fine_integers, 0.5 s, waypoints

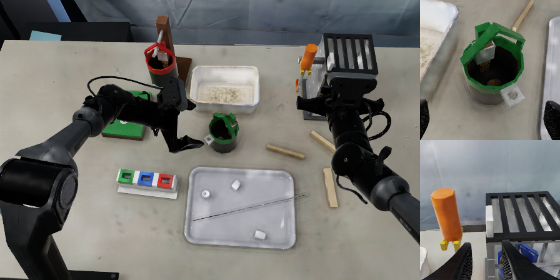R 448 -216 231, 96 -1 -28, -1 -100 0, 24. L 403 85 103, 17 -72 -68, -97 -24 0, 100. Camera -3 4 850, 44 5 -90, 5 -100 -3
44755,-21565,23137,25066,-64,18813,2431,40269,8491,10346,19618,-15397,8627,9980

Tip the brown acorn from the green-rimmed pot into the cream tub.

45252,-21750,23475,24824,-171,18971,2410,40321,7493,10346,18987,-15499,8702,9980
